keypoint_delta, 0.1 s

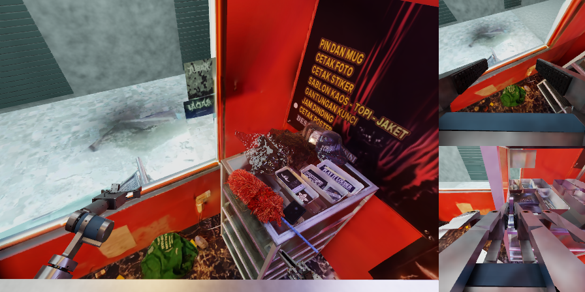R 255 920 294, -41 41 82, 89 0 45, 8. L -402 784 530, -2 66 75, 100 2 0, 92. Base. Camera 1038, 0 70 71, 100 1 0

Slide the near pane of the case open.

R519500509507500504493500497 L500500500 B500500500
